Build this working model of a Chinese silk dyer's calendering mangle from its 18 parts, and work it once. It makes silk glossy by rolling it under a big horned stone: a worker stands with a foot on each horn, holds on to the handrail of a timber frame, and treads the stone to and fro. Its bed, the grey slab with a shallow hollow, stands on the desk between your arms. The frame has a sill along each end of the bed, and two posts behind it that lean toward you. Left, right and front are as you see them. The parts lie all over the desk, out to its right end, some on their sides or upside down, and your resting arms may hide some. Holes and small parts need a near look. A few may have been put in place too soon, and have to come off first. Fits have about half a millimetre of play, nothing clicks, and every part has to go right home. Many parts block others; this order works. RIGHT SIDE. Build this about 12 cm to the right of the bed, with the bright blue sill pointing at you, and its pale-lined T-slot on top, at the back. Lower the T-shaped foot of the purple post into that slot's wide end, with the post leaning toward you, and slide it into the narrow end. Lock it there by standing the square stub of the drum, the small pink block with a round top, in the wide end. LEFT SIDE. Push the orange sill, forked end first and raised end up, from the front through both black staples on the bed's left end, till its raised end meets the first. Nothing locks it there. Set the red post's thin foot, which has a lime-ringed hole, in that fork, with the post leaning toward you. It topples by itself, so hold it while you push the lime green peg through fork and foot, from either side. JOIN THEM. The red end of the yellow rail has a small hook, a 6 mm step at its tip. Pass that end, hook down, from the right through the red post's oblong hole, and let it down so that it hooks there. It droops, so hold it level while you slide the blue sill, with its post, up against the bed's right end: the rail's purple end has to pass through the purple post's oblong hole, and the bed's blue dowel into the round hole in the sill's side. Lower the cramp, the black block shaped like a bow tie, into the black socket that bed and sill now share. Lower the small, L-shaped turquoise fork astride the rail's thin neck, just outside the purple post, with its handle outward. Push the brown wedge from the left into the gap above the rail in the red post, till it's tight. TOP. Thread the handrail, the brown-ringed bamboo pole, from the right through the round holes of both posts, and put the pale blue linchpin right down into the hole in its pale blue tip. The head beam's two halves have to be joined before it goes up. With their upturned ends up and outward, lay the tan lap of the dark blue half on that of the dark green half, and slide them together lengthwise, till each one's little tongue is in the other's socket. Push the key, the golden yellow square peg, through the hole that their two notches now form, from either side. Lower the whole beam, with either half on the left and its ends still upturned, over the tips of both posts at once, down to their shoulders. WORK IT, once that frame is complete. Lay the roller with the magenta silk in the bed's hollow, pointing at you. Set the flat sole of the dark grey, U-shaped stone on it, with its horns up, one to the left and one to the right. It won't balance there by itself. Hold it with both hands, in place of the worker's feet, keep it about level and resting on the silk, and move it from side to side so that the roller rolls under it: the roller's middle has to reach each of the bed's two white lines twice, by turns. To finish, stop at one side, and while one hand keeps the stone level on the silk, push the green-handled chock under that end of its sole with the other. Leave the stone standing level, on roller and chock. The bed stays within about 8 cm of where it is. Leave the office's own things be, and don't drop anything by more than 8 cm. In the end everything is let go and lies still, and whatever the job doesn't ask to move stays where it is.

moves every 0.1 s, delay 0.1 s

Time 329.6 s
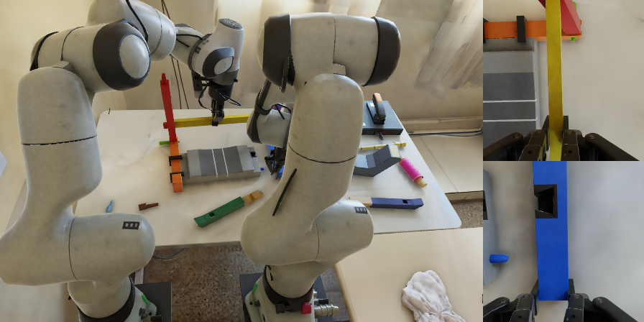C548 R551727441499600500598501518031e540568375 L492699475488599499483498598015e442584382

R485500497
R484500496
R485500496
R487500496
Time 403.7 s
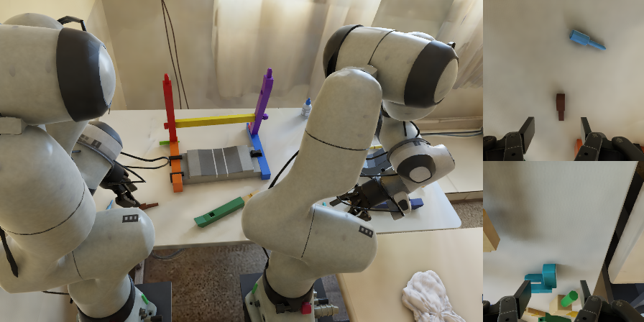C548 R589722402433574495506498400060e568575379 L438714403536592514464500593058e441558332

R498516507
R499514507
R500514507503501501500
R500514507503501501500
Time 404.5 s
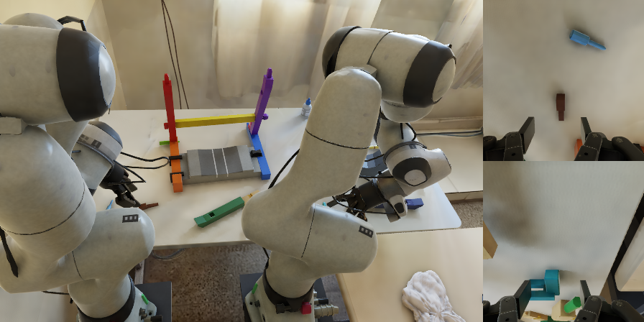C548 R588725403433574497505501400060e568576381 L438714403536592514464500593058e441558332

R503501504
R502498504
R501496503
R499496501
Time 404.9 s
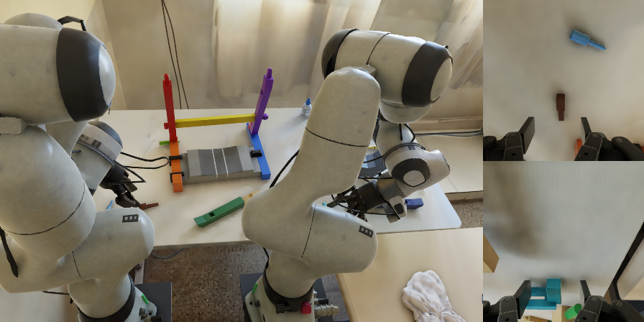C548 R589727403433574497506501400060e569578383 L438714403536592514464500593058e441558332

R498497500
R498497499
R498497499
R498497499
R498497499
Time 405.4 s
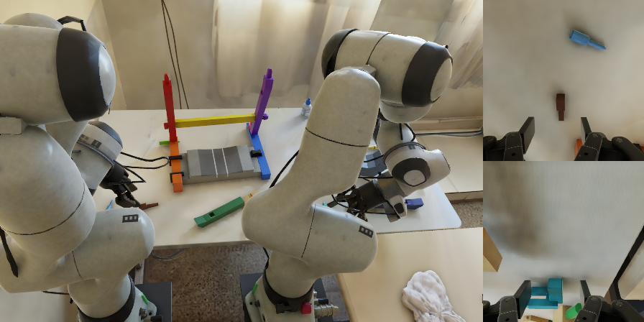C548 R589727404433574497506501400060e569578383 L438714403536592514464500593058e441558332

R499497499
R500498499
R500498499
R500498499
R500498499
R500498499
R500498499
R499498500500501500460
R499498500500500500460
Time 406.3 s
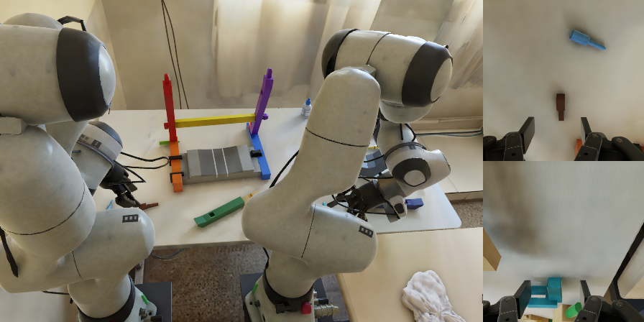C548 R589727404433574497506501400059e569578383 L438714403536592514464500593058e441558332

R499498500500500500460
R499498500500500500460
R499498500500500499474
R499499500500500499483
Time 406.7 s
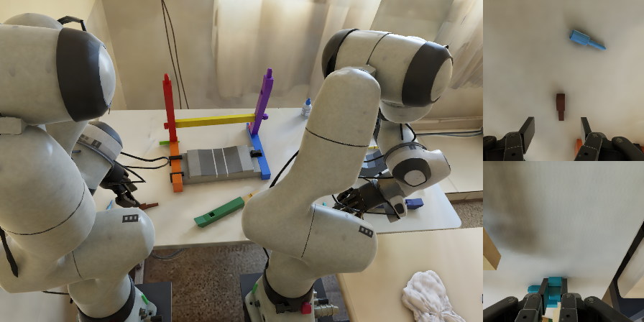C548 R588727404433574497505501400017e569578382 L438714403536592514464500593058e441558332

R500499500500500499485
R500500500499500499485
R501501499499500499485
R501502499
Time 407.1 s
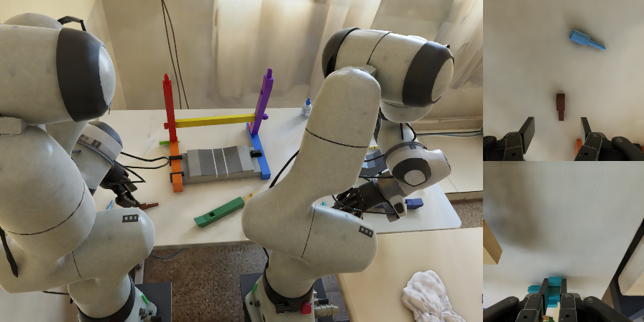C548 R588726404432574498505502400016e568577382 L438714403536592514464500593058e441558332

R501502499
R501502499
R501502499
hold
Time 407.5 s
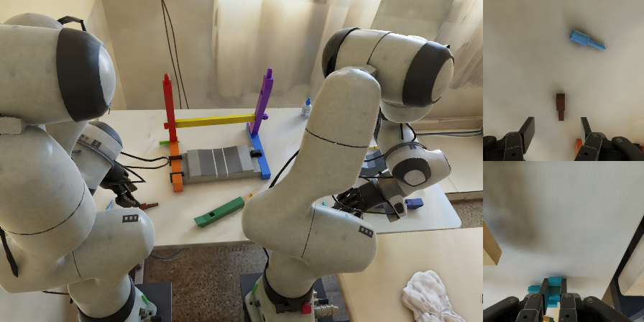C548 R588726404433574498505501400016e568577382 L438714403536592514464500593058e441558332

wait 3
R500497499
R500493499
R500480503499500497490
R500466506499500493490
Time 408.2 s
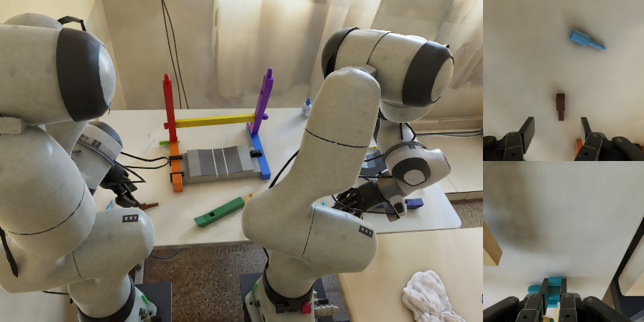C548 R588726404433574497505500400016e568576381 L438714403536592514464500593058e441558332

R500466514498501486490
R497470521498502480490
R494478524498502476490
R491484524498502474490
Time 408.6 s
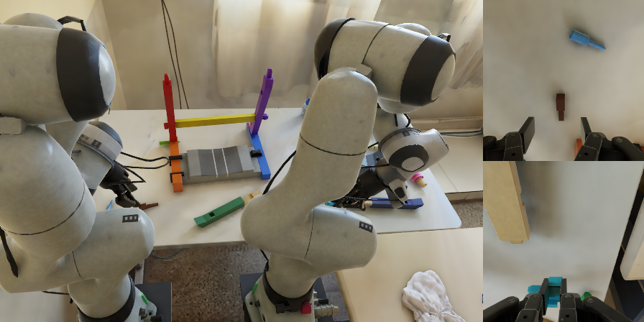C548 R590719409445584495503496400016e561570373 L438714403536592514464500593058e441558332

R491488522498502474490
R493490521499502475490
R494492520499501475490
R494493520499501475490
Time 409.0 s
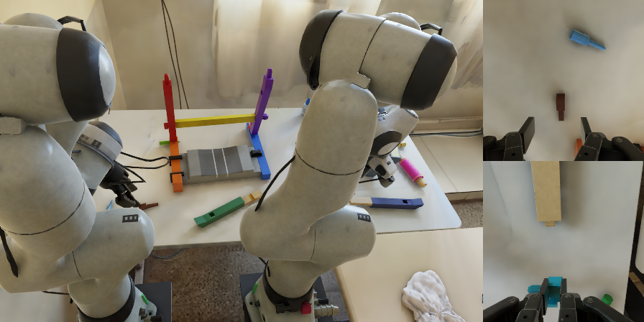C548 R588716417472596492499492400016e554563363 L438714403536592514464500593058e441558332

R494494516500501479490
R493496513500500483490
R495497510500500486490
R497497509499500487490
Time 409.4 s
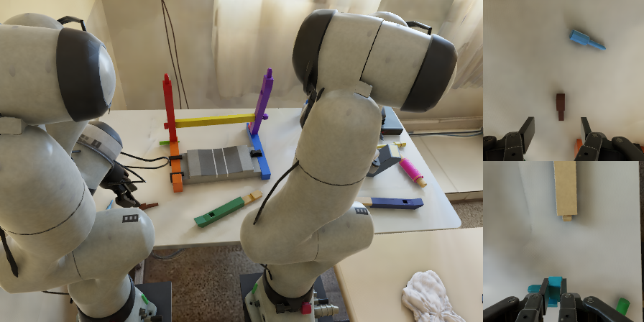C548 R586715422495599491496491400016e551561358 L438714403536592514464500593058e441558332

R497497509499500487490
R496497509499499487490
R496498508499499488490
R496498508499499488490
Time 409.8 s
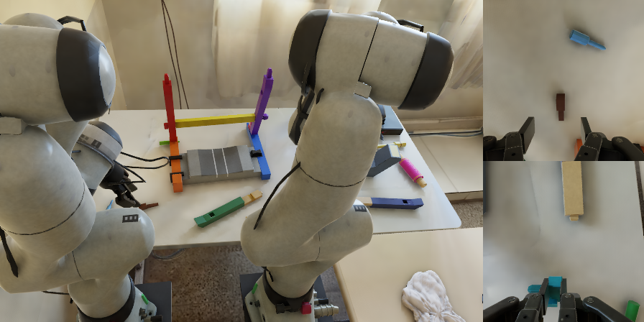C548 R584715425509599491495491401016e550561358 L438714403536592514464500593058e441558332

R497499508498499487490
R498499508498499487490
R498500508498500486490
R500500508497500485490
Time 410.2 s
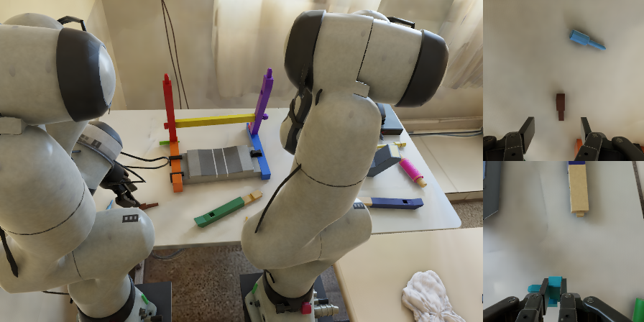C548 R581715428521597492495493400016e548561359 L438714403536592514464500593058e441558332

R502502511496500480490
R503503515494500475490
R506505521495500471490
R509508526495500468490
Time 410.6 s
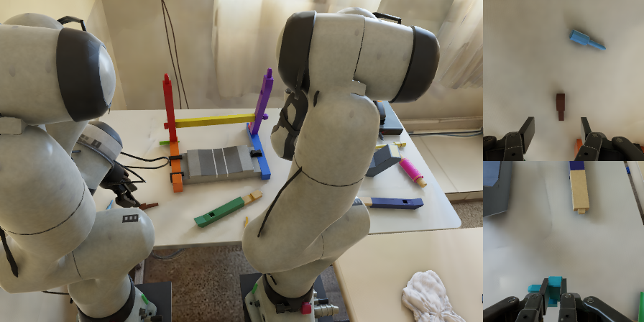C548 R577714430536593492493494400016e544562361 L438714403536592514464500593058e441558332

R514512530496501467490
R518514533496501466490
R521515534497501467490
R523514533498501470490
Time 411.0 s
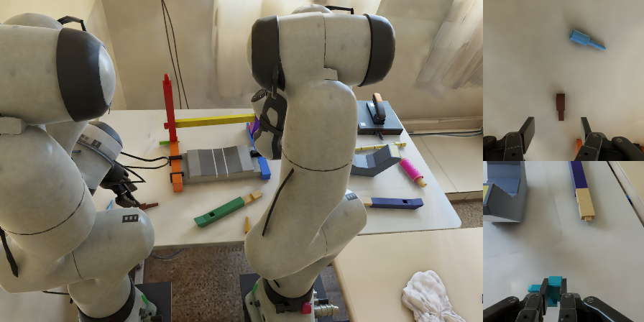C548 R576715435559580490490495401016e534567371 L438714403536592514464500593058e441558332

R522513529498500473490
R520509523498500480490
R519506519498500483490
R517503517499500484490
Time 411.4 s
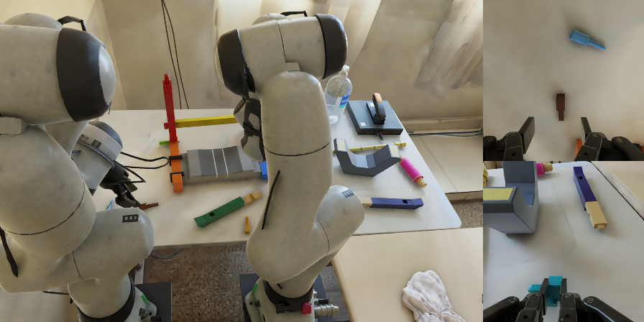C548 R578719441574567489488497401016e523575382 L438714403536592514464500593058e441558332

R516502516499500484490
R515502516499500484490
R514504516499499484490
R514505516498499484490
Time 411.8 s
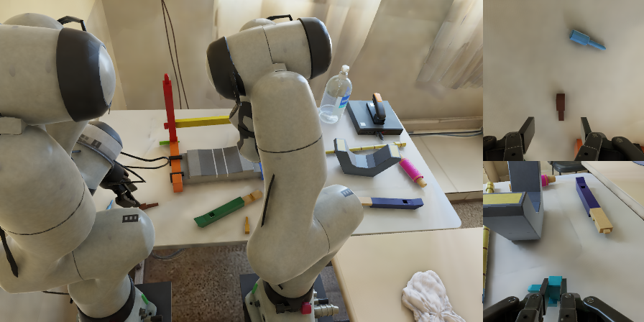C548 R579719444579560489486500401016e518580385 L438714403536592514464500593058e441558332

R513504513498499487490
R512503510498499490490
R511502508498500492490e486518511
R511500506498500493490e488515509
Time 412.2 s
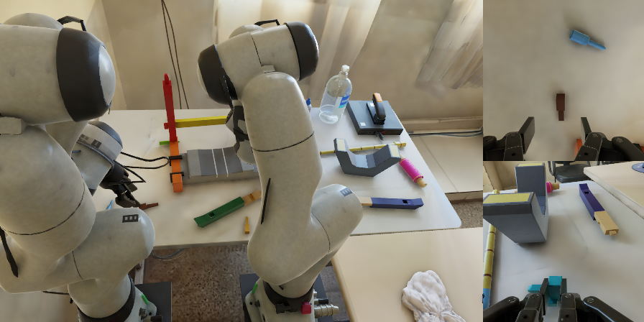C548 R580721446583555490487501401016e515584388 L438714403536592514464500593058e441558332

R511499505498500493490
R511499504498500493490
R510500504498500494490
R507501503498500496490
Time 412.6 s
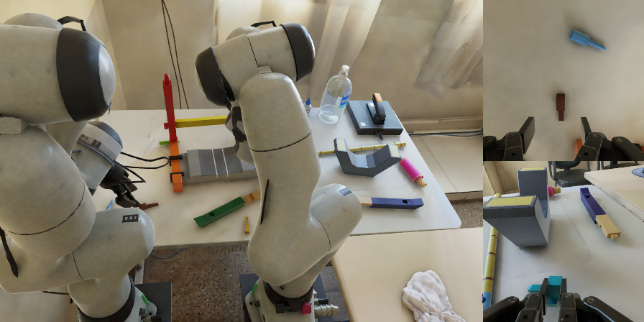C548 R581720447585552490487501401016e513585389 L438714403536592514464500593058e441558332

R504501502
hold
hold
R498499497
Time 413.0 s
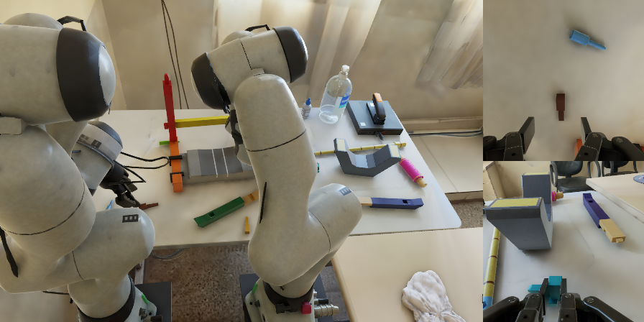C548 R583721448587548490488501401016e511588391 L438714403536592514464500593058e441558332

R498499497
R498499497
R498499497
R498499497
R498499497
R499499498
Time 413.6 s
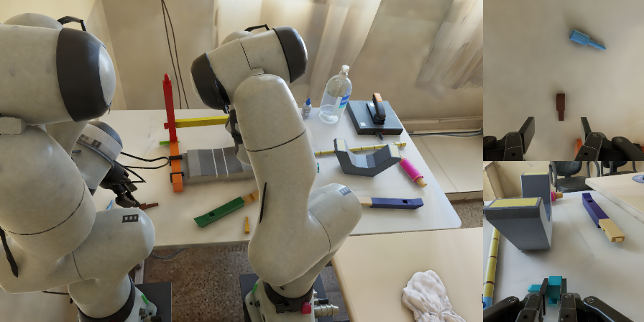C548 R583721448587548489487501401016e511588391 L438714403536592514464500593058e441558332

R499498498
R499498498
R499498498
R499498498
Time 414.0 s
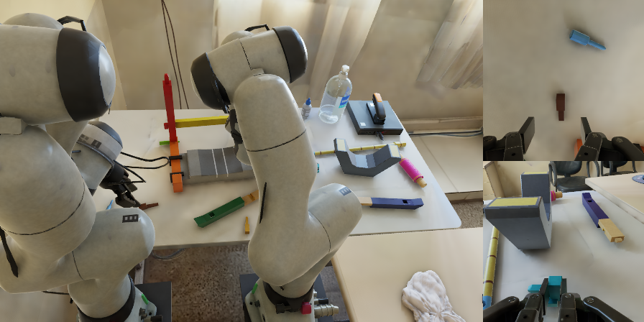C548 R583721448587549489487500401016e511588390 L438714403536592514464500593058e441558332

R500499498
R500499497
R500500498
hold
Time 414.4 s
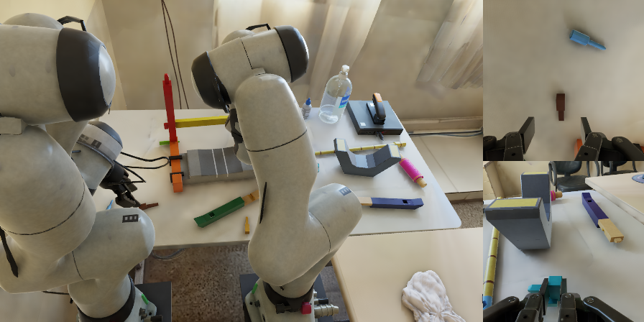C548 R583720448586549489487500401016e512587390 L438714403536592514464500593058e441558332

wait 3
R501504500
R501507500
R501507500
R501510501
R501512501
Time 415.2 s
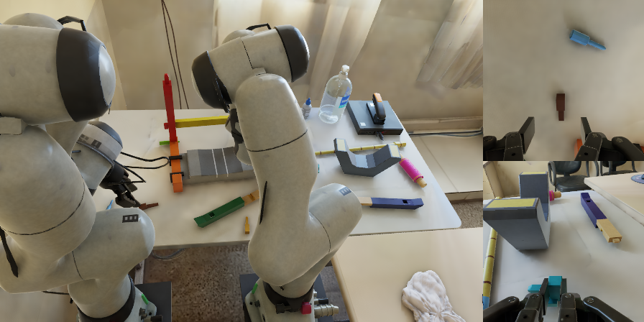C548 R583720447586549488487500401016e512587390 L438714403536592514464500593058e441558332

R501513502e487513504
R501512502e487513504
R501511503
R502510505
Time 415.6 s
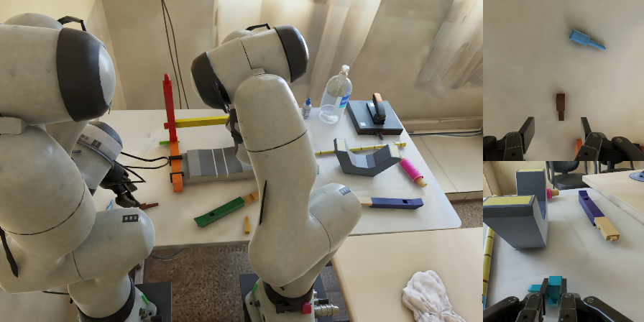C548 R582721446586550488486500401016e511587390 L438714403536592514464500593058e441558332

R502510505
R503510505
R504509505
R503507505
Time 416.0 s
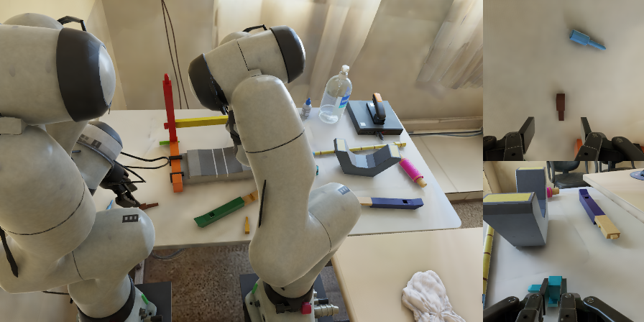C548 R582722446586550488487500401016e510588390 L438714403536592514464500593058e441558332

R501504506
R500501505
R499501503
R498501500
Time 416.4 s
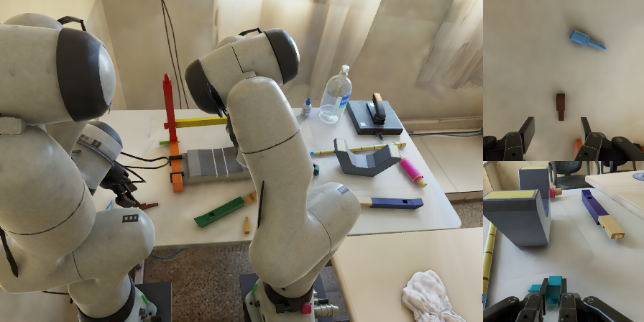C548 R583723447586549489487500401016e508590391 L438714403536592514464500593058e441558332

R498501499
R499501499
R499501499
R499501499
R499501499
R499501499
R499501499
R499501499
R499501499
R499501499500501501521
R499501499500501501521
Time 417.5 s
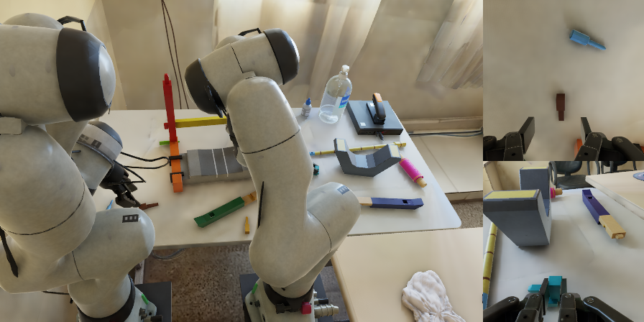C548 R583723448586549489487500401016e508591391 L438714403536592514464500593058e441558332

R499501499500500501521
R500500500500500500511
R503498500
R504497501
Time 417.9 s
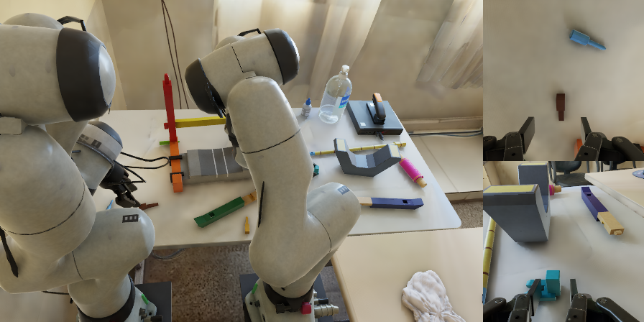C548 R582724447586550489487500401037e508591391 L438714403536592514464500593058e441558332

R504497501
R503497501
R501497501
R501497501
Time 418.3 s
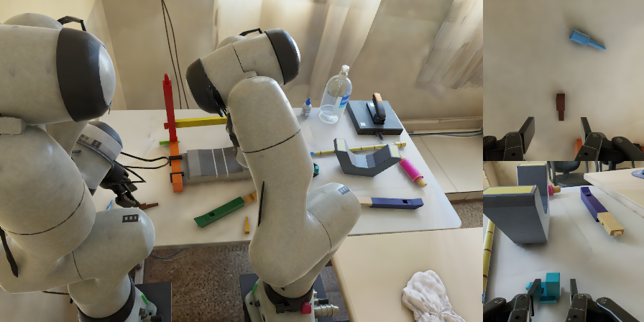C548 R583724447586550488486500401037e509591391 L438714403536592514464500593058e441558332

R501497501
R501497501
R500497500
R500498500
R500498500
R500498500
R500498500
R500498500
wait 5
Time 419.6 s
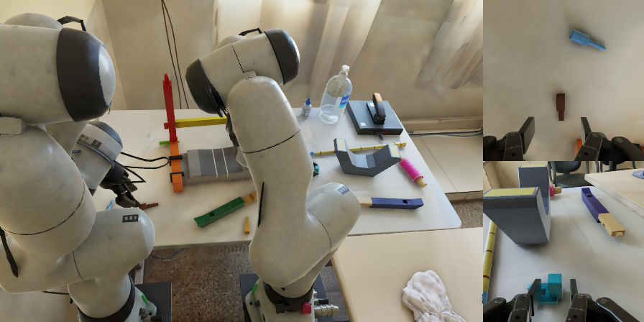C548 R583724448586550489487500401037e508591391 L438714403536592514464500593058e441558332

R495496500
R490493500
R476486502499498503500
R464481503499497506500
